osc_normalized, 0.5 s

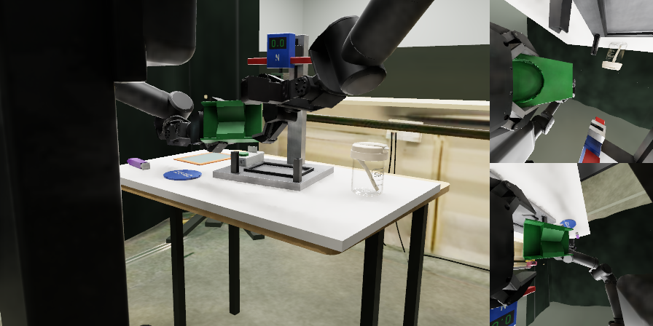R 180 -87 184, 18 94 -28, 23 24 94, 107. L 170 -8 159, -20 -94 27, 24 22 95, 92. Camera -553 -718 276, 73 65 -21, 67 -75 0

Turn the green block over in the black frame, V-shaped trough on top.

[0.003, 0.000, 0.000, 0.000, 0.000, 0.000, -1.00, -0.003, -0.001, 0.000, 0.000, 0.000, 0.000, -0.46]
